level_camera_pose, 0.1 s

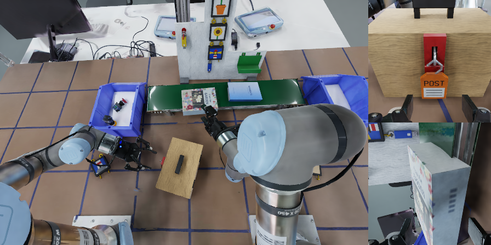R 47 709 375, -43 31 85, 2 94 -34, 74. L -183 732 156, 83 50 -25, -29 0 -96, 66. Camera 814, -5 91 41, 100 6 0
R512677344457531585502594466074 L454683289583550475471500404066

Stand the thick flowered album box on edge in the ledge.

R509680350456531584502594466074 L454683289583550475471500404065
